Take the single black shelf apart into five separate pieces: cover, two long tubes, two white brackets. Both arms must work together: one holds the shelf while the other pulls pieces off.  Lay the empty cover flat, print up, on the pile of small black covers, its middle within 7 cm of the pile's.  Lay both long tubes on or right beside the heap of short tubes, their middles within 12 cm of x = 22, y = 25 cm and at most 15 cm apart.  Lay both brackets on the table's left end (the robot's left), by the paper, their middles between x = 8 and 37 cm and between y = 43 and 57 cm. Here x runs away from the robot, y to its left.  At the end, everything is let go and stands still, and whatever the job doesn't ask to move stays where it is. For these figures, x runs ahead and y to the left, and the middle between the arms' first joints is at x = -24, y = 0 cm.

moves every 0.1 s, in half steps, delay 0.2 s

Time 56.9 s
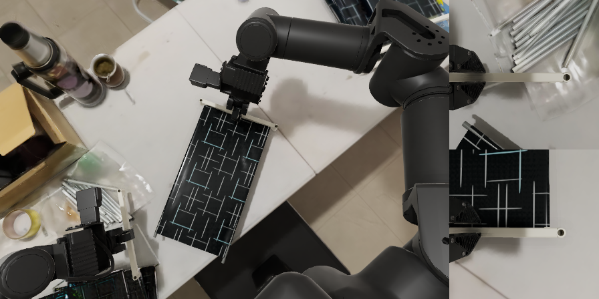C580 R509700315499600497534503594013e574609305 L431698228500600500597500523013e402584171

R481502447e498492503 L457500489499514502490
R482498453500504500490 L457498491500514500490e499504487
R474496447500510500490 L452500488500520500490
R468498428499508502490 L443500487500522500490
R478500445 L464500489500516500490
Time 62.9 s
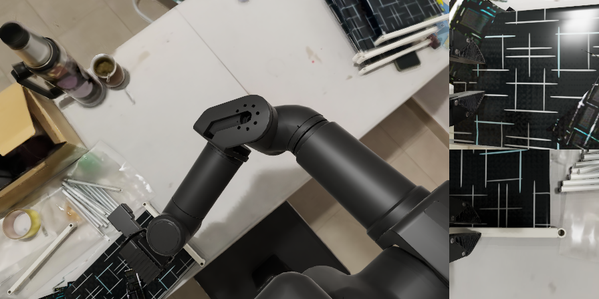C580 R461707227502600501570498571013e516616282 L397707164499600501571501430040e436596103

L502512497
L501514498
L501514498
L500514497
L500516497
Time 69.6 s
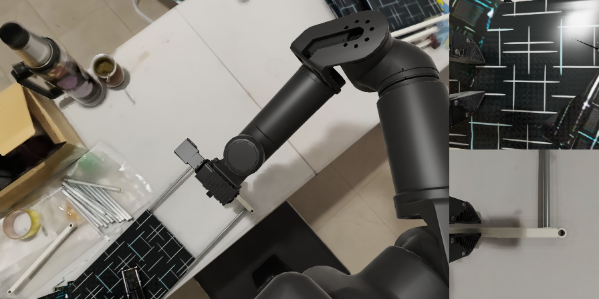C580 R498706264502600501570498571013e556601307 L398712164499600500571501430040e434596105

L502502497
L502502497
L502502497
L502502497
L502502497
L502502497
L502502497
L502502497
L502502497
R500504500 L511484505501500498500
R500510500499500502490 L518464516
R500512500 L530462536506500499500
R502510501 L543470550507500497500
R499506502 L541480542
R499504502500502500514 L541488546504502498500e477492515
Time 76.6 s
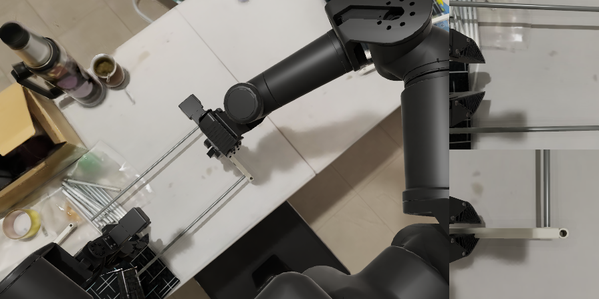C580 R498705288500600499574501567013e564594309 L441696231514598513567500426040e402591161

R454496489 L471498543
R453496491500502503490 L473498542499502502500
R441498490 L467498553
R453496491 L471496543
R453496491500502500490 L472498539500502503500
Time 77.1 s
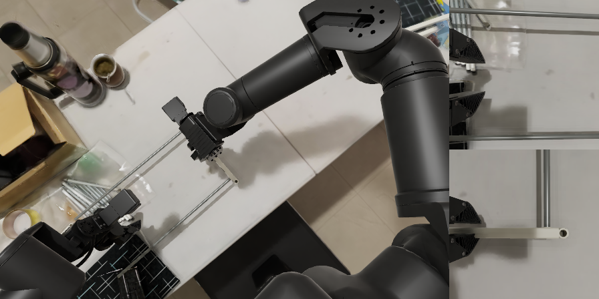C580 R488705287500600500576500565013e555595308 L435696240515598512566499425040e402591168

R441498490500506500490 L467500553e504508532
R451496490 L471498543e502508521
R455496490 L475500541502502501500
R444498489498504499490 L470500552
R454496489e469520485 L474498540
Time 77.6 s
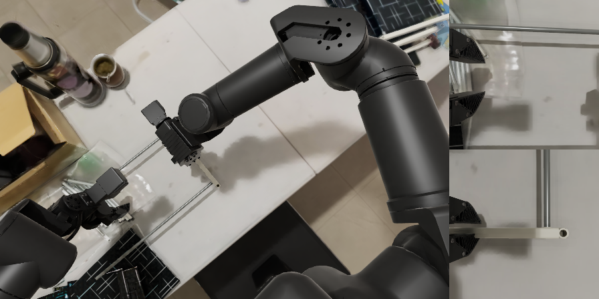C580 R475705284499600500577501564013e544597306 L427695251513598512565501424040e403591175

R466496493e484522488 L471498541500502500500
R470500491 L470498550
R471496492 L473496542
R486496495 L478498534
R495496497 L478498534500502503500
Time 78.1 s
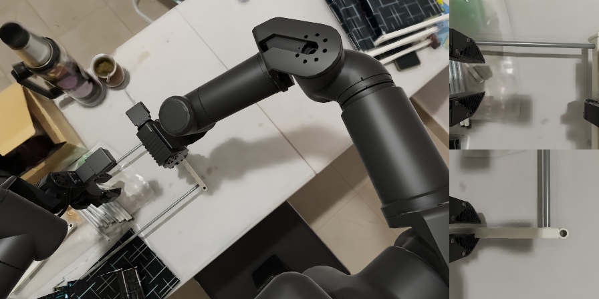C580 R465705283500600500578501562013e537601302 L420696263514598511564500423040e404591184

R498496496 L480498532
R497496498e507514500 L484500526e507512515
R497496498e508516499 L489500519e504512508
R498498496 L496500517
L496498517
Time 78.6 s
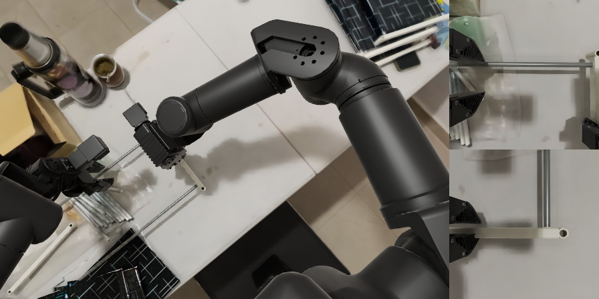C580 R464705283500600500578500562013e536602302 L415695269513599511563501422040e406592189

R497496500 L493498517500502500500
R497496500 L493498517
R497496500 L491500516
R497496500 L493500513
R497496500 L498500506
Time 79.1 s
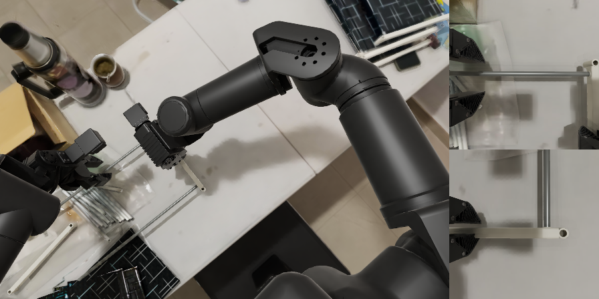C580 R464705282500600499578501562013e537603302 L413695273513598511562500422040e407593191

Re506508499
Re506508499
hold
hold
hold
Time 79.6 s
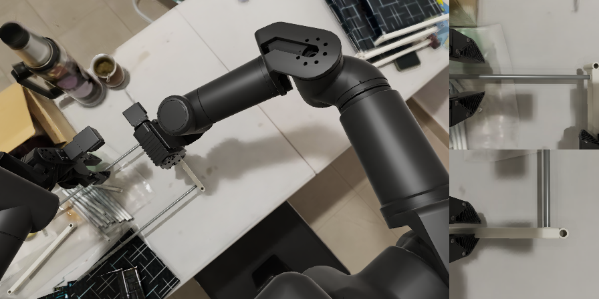C580 R464705282499600499578501562013e537604302 L412695274513598511563500422040e407593193

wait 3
L500522500500500500488
L503544500500500500488
L502550497500500500491
L501542496
L500522497500500500471
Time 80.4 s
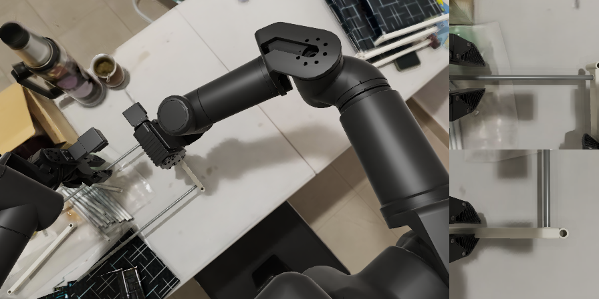C580 R464705282499600499578501562013e537604302 L413699274513598511562501422032e408595193

L500508497500500500471
L497500500500500500480
L500500500500500500493
L500500500500500500493
L500500500500500500493
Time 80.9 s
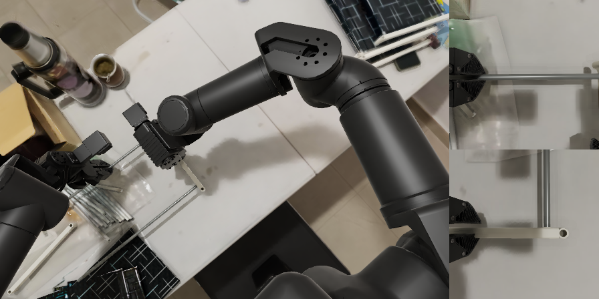C580 R464705282499600499578501562013e537604302 L413704274513598512562501421008e409598194

R503500502
R508500506
R513500512
R518500516
R524502522
R527500524
R515498510e521504505 L500522500498500503493
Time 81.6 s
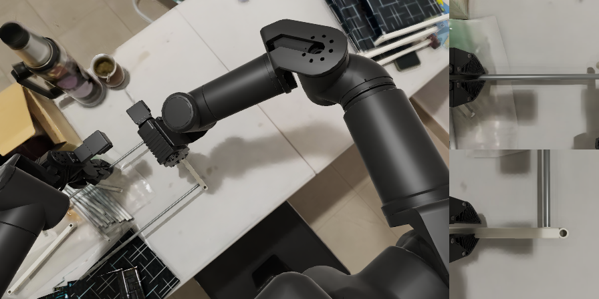C580 R466705283499600499578502562013e539604302 L413704274513598512562501421008e409598194

R507500500e512508501 L498542499494500508493
R500502493 L503546500493500507493
R502500497 L502538501494500505493
L499520502498500503517
L501508498499500502517
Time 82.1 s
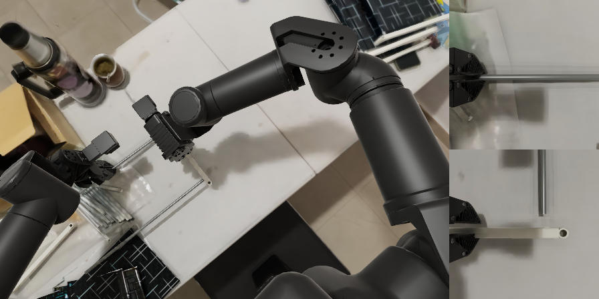C580 R469705287499600499579501562013e543604304 L413710274510599508562501422008e411601198

R501500496 L500500500500500500515
R501500496 L502500501500500500506
hold
hold
hold
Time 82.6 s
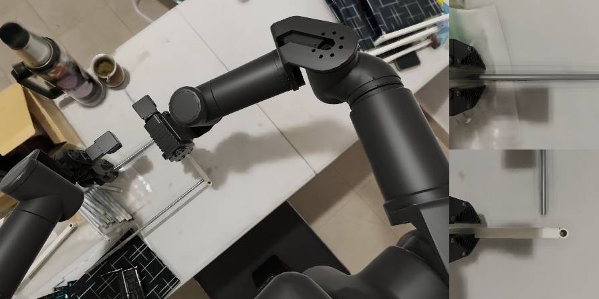C580 R469705287499600499579501562013e543604304 L412713273508599507562500422023e412602199

hold
R490500510 L500478503
R482500522 L500454503
R473498535 L499434502503500500500e481474474
R468498541 L500428503504500498500e480474469
R467498540 L517438490505500496513
R470498538 L530446479504500498513
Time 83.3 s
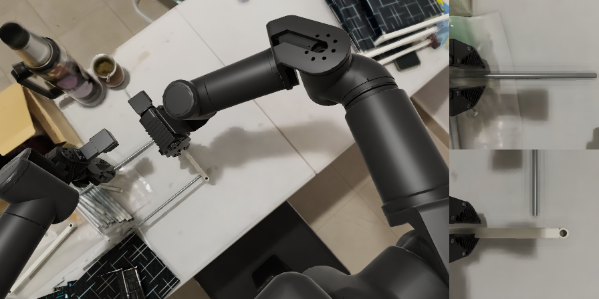C580 R466705291500600499578501563013e539604302 L413704273509599507562500422024e410598196

R476498530 L542468466502500497510
R481498526 L548482463
R491498513 L551494456502502497500
R495498507 L554496455
L553500454502500497500
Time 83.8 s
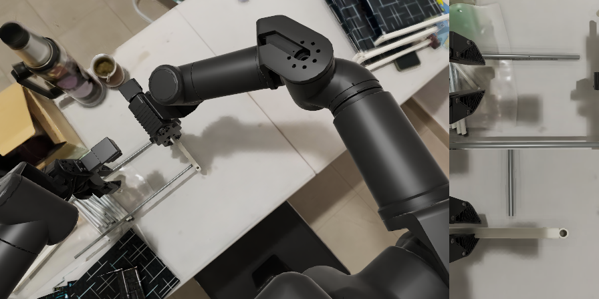C580 R460705298499600499578501562013e533603300 L422696266511599509562501422036e406595188

L552498458
L534498473
Re506508499 L527498480e498516482
Re507510500 L524500480e500516480
L528502478
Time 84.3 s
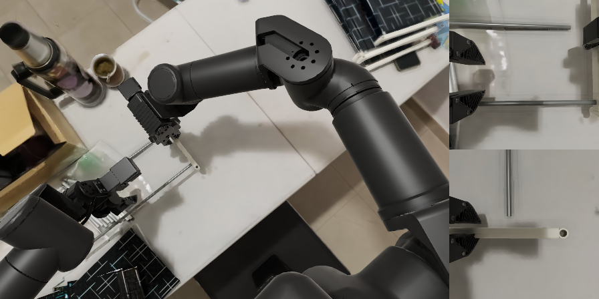C580 R460705298499600499578501562013e533603300 L432695257512599510562500421036e404596182

L522500483502500497500
L514498488
L511498488
L511498491
L511500491
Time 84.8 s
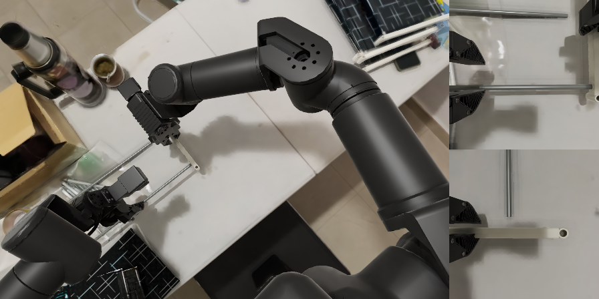C580 R460705298499600499578501562013e533605300 L437695252513599511562501422036e404599178

L511500491
L513500489
L507498493
hold
hold
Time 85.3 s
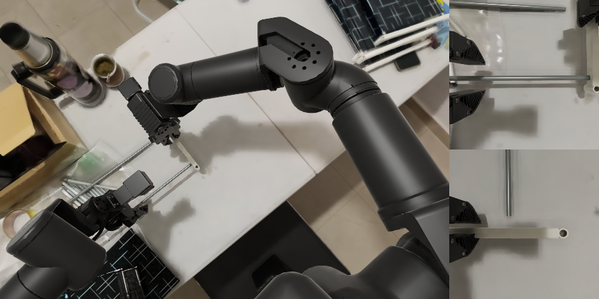C580 R460705298499600499578501562013e533605300 L440695250513599511562501421036e404599177

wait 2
L500522500500500500492
L503544500500500500492
L503550495498500499494
L503540495
L500522500500500500471
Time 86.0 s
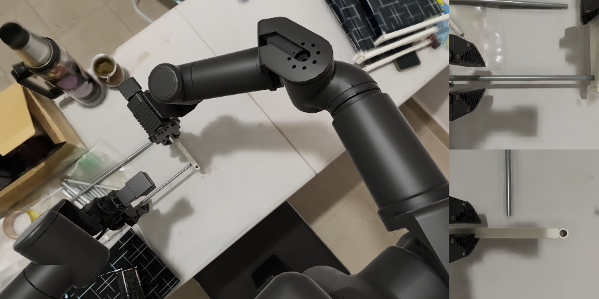C580 R460705298499600499578501562013e533605300 L440699250513598512562501422031e404601177

L503510500500500500471
L502502501500500500481
L502502501500502500493
L502502501500502500493
L503500500500500500493
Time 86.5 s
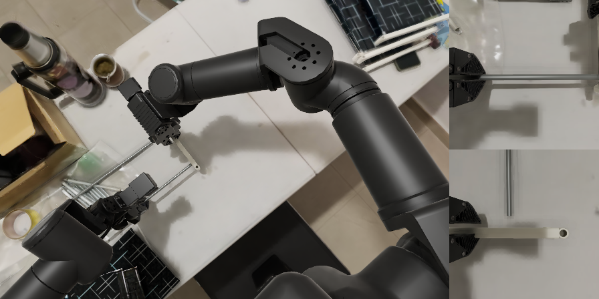C580 R460705298499600499578501562013e533605300 L440704250513598512562501422008e405603177

L498500496
L493500493
L488502489
L483502486
L476502478
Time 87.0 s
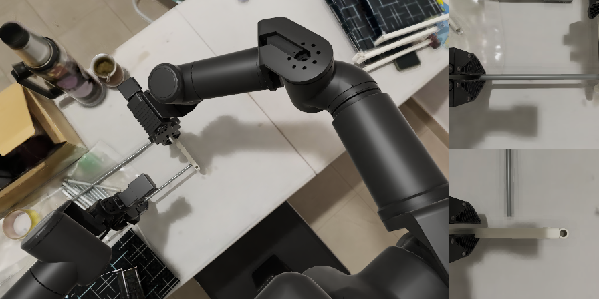C580 R460705298499600499578501562013e533605300 L440704249513598512562501422008e405603176

L470502474
R514500480500508500490 L470502501
R528502464500516500490 L467502528499500502493
R539504442497518500490 L461502548498500503493
R543504437497518500490 L460502553498502503493
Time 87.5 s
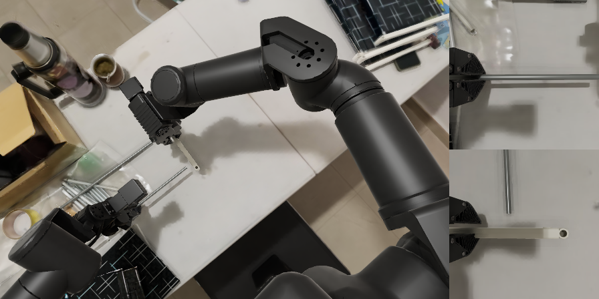C580 R462704297499600501581500558013e536605301 L434704247514598511562500422008e404601173

R544502435497518500490 L456502555499500504493e509508539
R544502435498518499490 L456502552499500504493e510510537
R539504435498518499490 L460504553498500503493
R536504432497518500490 L460506553
R527506428497518500490 L466520544499500504493
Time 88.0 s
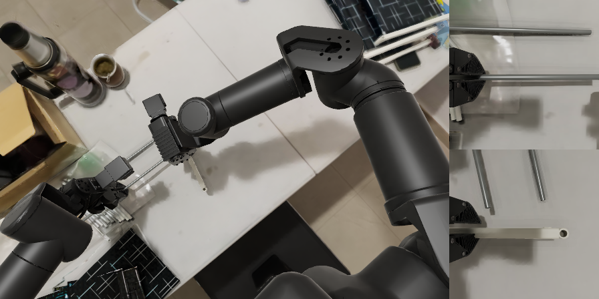C580 R472705284500600501591500542013e547609303 L424705259511599509562500421008e406602183

R516506426498518499490 L471536531498500506493
R496508423498514499490 L488540513
R480510424497510500490 L496534502
R473516431497508500490e446510479 L500520500497500500515
R473522439497506500490e445506478 L501508498499500502515
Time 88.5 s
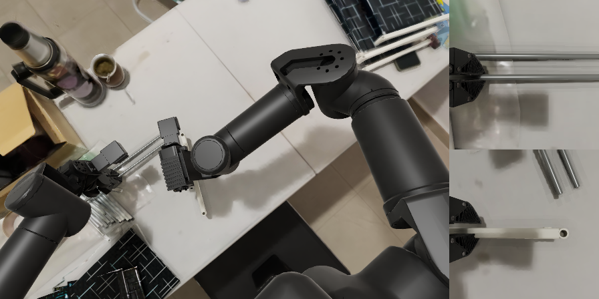C580 R476706270500600501596499527013e548615301 L417710268508599508562501421008e409605191

R483526468 L502502501500500500513
R494528484 L500500500500500500506
R502520494501500498524 L498484499499492502500
R500508493500500500524 L500466500499484502500
R501502496500500500520 L503450507500478500500
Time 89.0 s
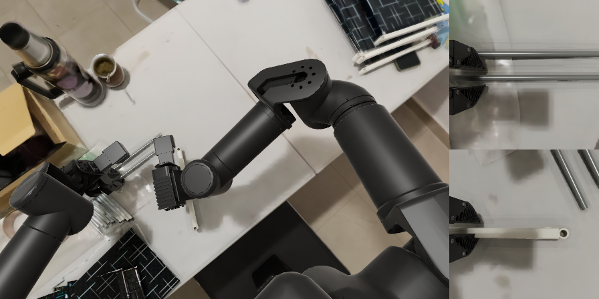C580 R471712260500600500597500523014e539618296 L417713267508599507563500422022e410606192

R501502496498500499508e492490501 L503444507500476500500
R501478496500496500500e491476509 L515452503499474502528
R498452499503490502500 L526460501499472502528
R507440507505488503500 L547476496498474499521e514534508
R516440519505486503500 L555488495498476499508
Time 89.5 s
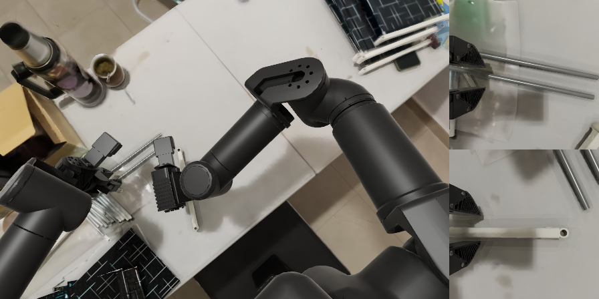C580 R471710259500600501597500524036e539616297 L419702266505600506579500438036e410604192

R529458535505486503500 L565498492498476499500
R541476546505486503500 L565498492500476497500
R550488550504488501500e551454529 L566500493498476496500
R548488549504488501500e550452526 L551494494497472500500
R548486554504488501500 L554490497499470502500
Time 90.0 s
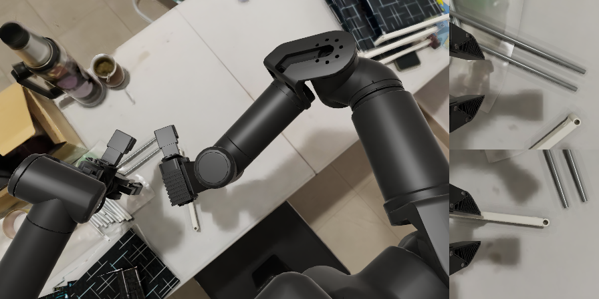C580 R477699267497600505594501535036e547607304 L432700263504600505590499456050e414613195

R549488552503488502500 L559492493497470500500
R549488552503490502500 L565496488497468500500
R548488549504490501500 L566498486496468499500e496488502
R548488549504488501500 L560502481494470501500e490480500
R548488549503488502500 L542502483497474505500
